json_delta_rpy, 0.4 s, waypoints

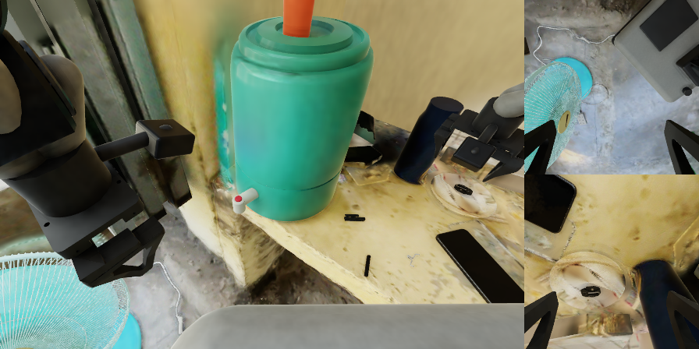R 441 -339 151, 8 -3 -100, 72 69 4, 88. L 217 215 250, 8 -1 -100, -70 -72 -5, 89. Base. Camera 64 59 500, 71 0 -71, 0 -100 0

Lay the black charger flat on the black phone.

{"right": {"position": {"x": 40.1, "y": 37.4, "z": 39.2}, "rotation": {"roll": 1.8, "pitch": 0.5, "yaw": -13.6}, "grip": 0.99}, "base": {"forward": -0.2, "left": 0.0, "turn_left": 0.0}}
